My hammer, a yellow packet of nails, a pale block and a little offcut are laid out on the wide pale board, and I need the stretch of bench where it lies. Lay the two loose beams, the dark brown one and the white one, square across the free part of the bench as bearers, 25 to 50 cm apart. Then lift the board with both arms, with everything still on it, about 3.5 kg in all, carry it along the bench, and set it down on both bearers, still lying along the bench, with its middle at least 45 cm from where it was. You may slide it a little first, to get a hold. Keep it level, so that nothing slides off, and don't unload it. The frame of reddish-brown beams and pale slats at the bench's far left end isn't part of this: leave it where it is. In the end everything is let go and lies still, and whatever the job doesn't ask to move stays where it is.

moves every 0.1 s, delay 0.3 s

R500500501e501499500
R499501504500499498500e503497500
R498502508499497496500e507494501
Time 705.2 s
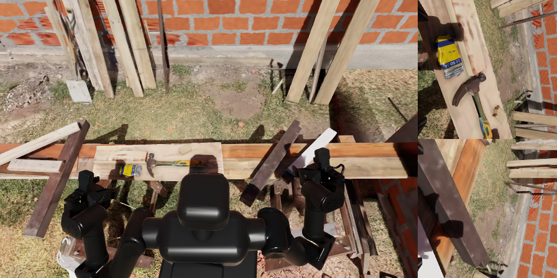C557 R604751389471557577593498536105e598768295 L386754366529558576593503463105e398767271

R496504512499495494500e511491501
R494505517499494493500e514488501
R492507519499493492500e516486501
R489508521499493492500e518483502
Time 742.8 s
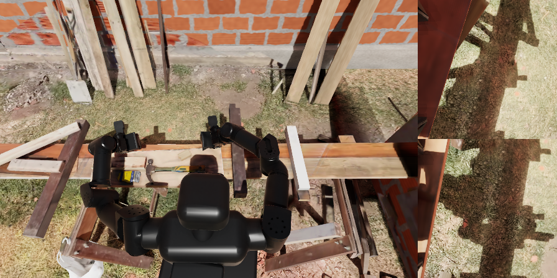C557 R502802442494595531598500518105e561722372 L380801439490590543597498526105e386744341

R500502495499499499500 L499505494
R499502495 L499506493498500501500
R499503493498499499500 L499508492497500501500
R499504492 L499509491496500501500
R499504493 L499509491497500500500e494495497
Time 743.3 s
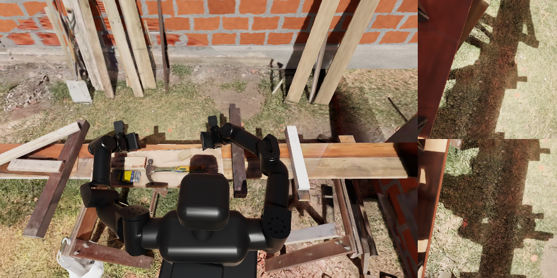C557 R503802442495595531598500518105e561722371 L380800439489590543596499526104e386744341

R499505493498498500500 L499509491e493495495
R499505492497498500500 L499510489497500501500
R499504491 L499510489496500501500
R499504491 L499510489496500501500
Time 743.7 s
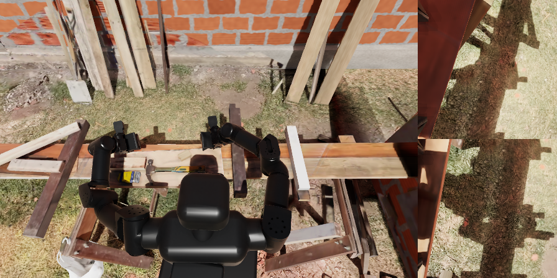C557 R503802442495595531598499518105e561722371 L380800438489590543596499527104e385743340

R499504492 L499509489497501501500
R499504492 L499509489e494498493
R499504491 L499509489e493497493
R499505491 L499510489497500501500
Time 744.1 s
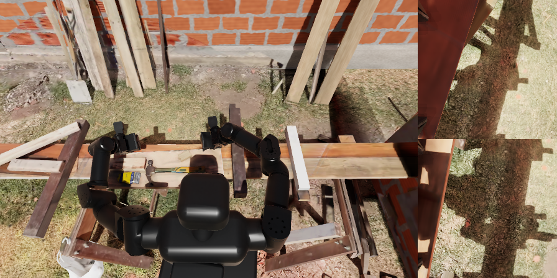C557 R503802441495595530598500518105e562722371 L379800437488590542596500527105e384743339

R498505493 L499510490497500501500
R498505493 L500510490497500500500
R499505492 L500510490496500500500
R499505492 L500510490496501500500
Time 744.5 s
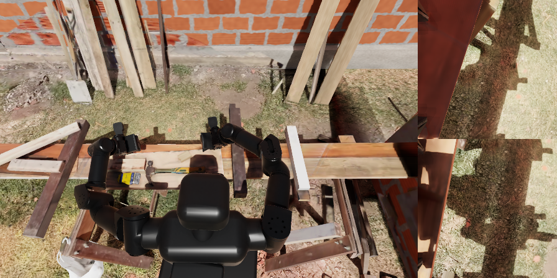C557 R503802440495595530598500518105e563722371 L379800435488590543596500527105e382742337

R499505492 L500510490497501500500
R499505492497499499500 L499510490
R499505492497499499500 L499510490497500501500
R498504492 L499511489497500501500
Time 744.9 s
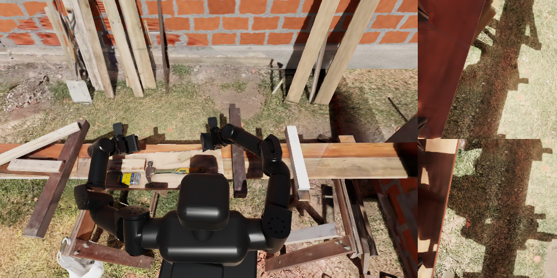C557 R503802439495595530598500518105e563722371 L379800434488590542596500528105e382742337

R498504492 L500511489497500500500e495497495
R498504492 L500510489497501500500e495496496
R499504492 L500511489496501501500
R499504492 L500511490496501501500
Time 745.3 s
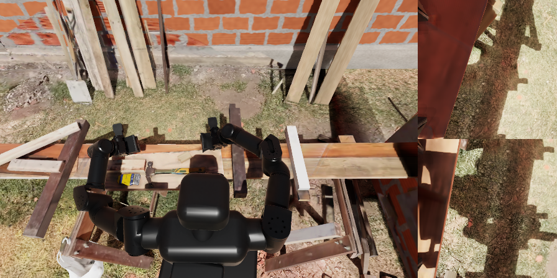C557 R503802439495596529598500518105e563722371 L379800433488590542596499528105e381742335

R499505492 L500511490497501501500
R499505492 L500511490497501500500
R499505493 L500511491497500500500
R499505493 L500511492497500500500
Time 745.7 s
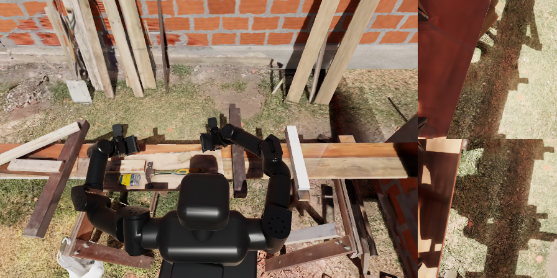C557 R503802438495596529598500518105e564722371 L379800432488590542596500528105e380741334

R499505494 L500511492496501500500
R499505494 L500511492496501500500
R499505494 L500511492497500501500
R499505494 L500511492497500501500
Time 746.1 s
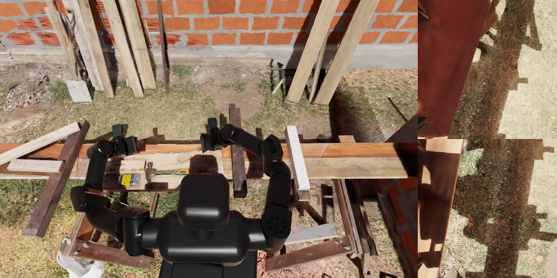C557 R503802438495596529598500518105e564722371 L379800432489590542596499528105e380741334

R499505494 L500511492497501500500
R499504494 L500510492497501500500
R499504494 L500510492497501500500
R499504494 L500510492497500501500
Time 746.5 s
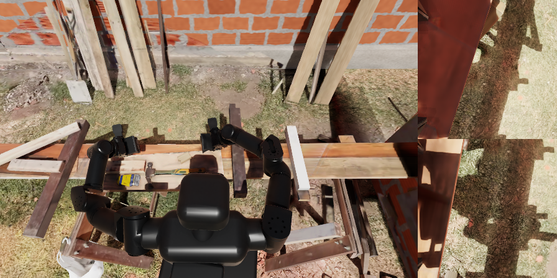C557 R503802438495596529598500518105e564722371 L379800432488590542596500528105e380741334

R499504494 L500510492497500501500
R499504495 L500510493497501500500
R499504495 L500510493497501500500
R499504495 L500510493497500500500
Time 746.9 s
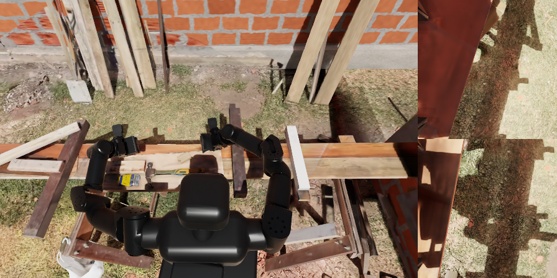C557 R503802438495596528598500518105e564722371 L379800432488590542596500528105e380741334

R499504495 L500510493497500501500
R499504495 L500509494497501500500
R499504495 L500509493497501500500
R499504495 L500509493
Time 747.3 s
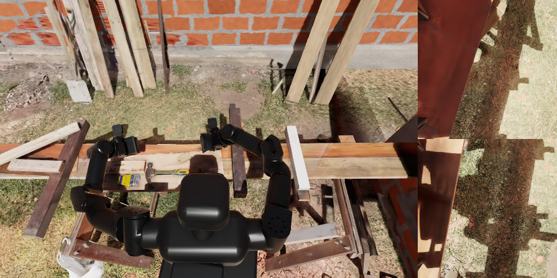C557 R503802437495596528598500518105e564722371 L379800432488590542596500528105e380741334

R499504495 L500509494
R499504495 L500509494
R499504495 L500509494
R499504495 L500509494
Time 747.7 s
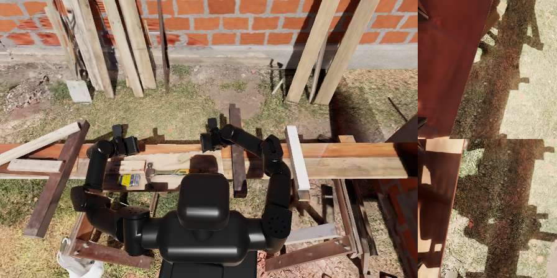C557 R503802437495596528598500518105e564722371 L379800432489590542596499527105e380741334

R499500498 L500504497
R499497500 L501499500
R499494502 L501495503
R499489500501501502500 L502490501502500501500
R500485498503503503500 L503488497504499501500
R501482498504504504500 L503488493504499501500
R500483497504504504500 L504488494504500500500
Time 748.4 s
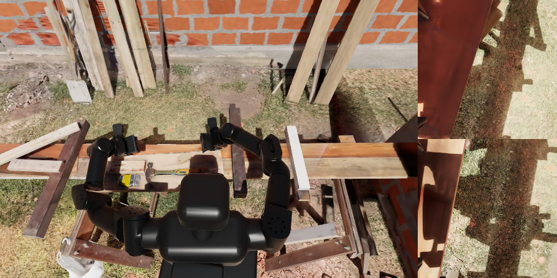C557 R503801437495596527598500519105e564721371 L379799432488591540596501527105e380741335

R500483497504504503500 L503488494504500500500
R500485497503504503500 L503489494504500501500
R500485497504504504500 L503489494504500501500
R501484497504505504500 L504489493504500501500
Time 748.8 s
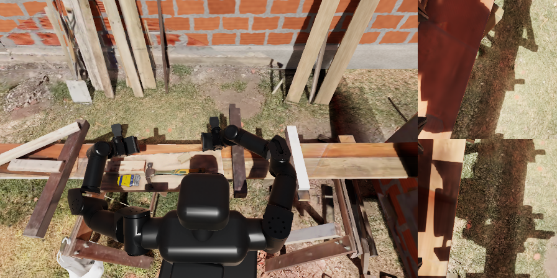C557 R503795435493594532599503513105e572721369 L380794429487588545596500529105e377741329

R501484496504504503500 L503488493504499501500
R501483496504504504500 L504488492504500500500
R501483496504504504500 L504488492505500500500
R502484497504504503500 L503489493505500501500
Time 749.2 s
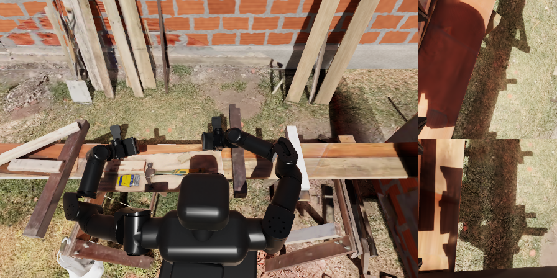C557 R503790434491593537599506508105e577721368 L381790427485586549596500529105e374740324

R500487494504505504500 L503491491504499500500
R500488491504506505500 L502491490503498499500
R500491491502504504500 L501493491502499499500
R499494491502504505500 L500496490502499499500e494491485
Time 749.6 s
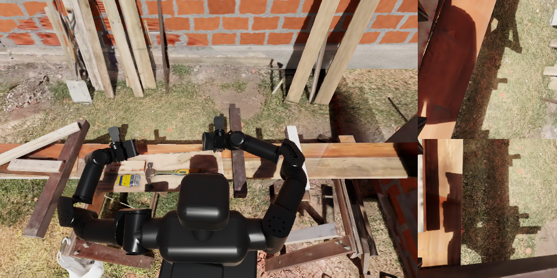C557 R504785432489590542599511503105e583722365 L382785424484582555595498530105e371738318

R498495490502505506500 L499497489502498498500
R498497486501505506500 L499497487502497498500
R498497487501504505500 L499497488502497498500
R499497487502504505500 L498497488502497498500
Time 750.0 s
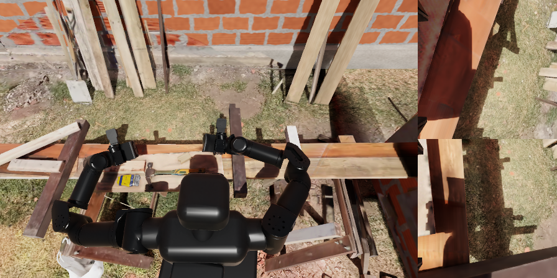C557 R503782427486588545598517496105e587724362 L382782420484581557594496532105e369736311

R499497487502505506500 L498497488502497497500
R499498486502505506500 L498497488502497497500
R498498487501505506500 L498496488502498498500
R498498486501505506500 L498497487502498498500
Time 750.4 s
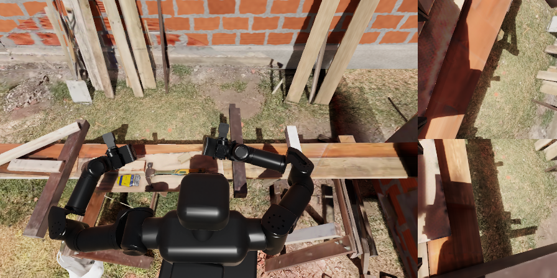C557 R503781422482586548596525491105e591728359 L381781415484580558593492536105e368736305

R499497487502505506500 L497497488503497497500
R499498486501505506500e507503493 L497497488503497497500
R499498486501505506500e506502494 L497497488502497498500
R499498486501504506500 L498498488503497497500
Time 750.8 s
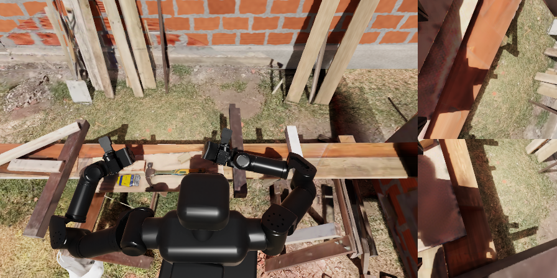C557 R502781416479584550593533485105e594731356 L380780410485578560591487539105e370741299

R499498486501504507500 L498499488503497496500
R500499485501504507500 L497499487504497496500
R500500485500504507500 L497499488504497496500
R500500486500504507500 L498500488504496496500
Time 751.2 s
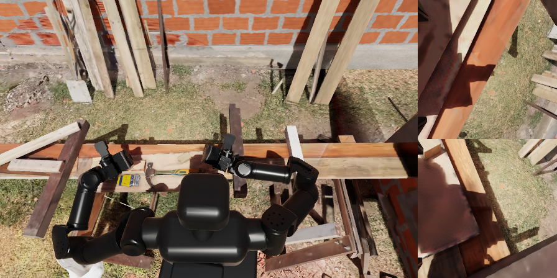C557 R501780410475581553589541479105e597733353 L379779406486577562589482543105e373747293

R501499486500504507500 L498500488505496496500
R501499486500504508500 L498501488505497495500
R501500486500504508500 L497501488505497495500
R502500486500504507500 L497501488505496495500
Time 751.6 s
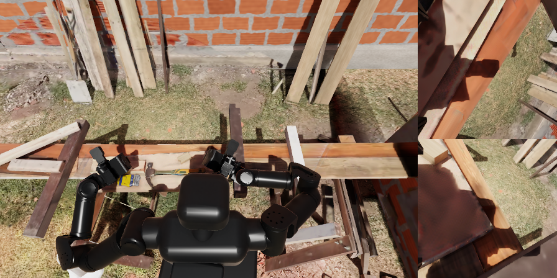C557 R501780404470578555583549474105e599737349 L378779401487574566585474546105e378752286

R501500485499504507500 L497501488505496495500
R501500485499504508500 L497500488505496496500
R501500485500504508500 L497501488505496496500
R502500485500504507500 L498501488505497495500
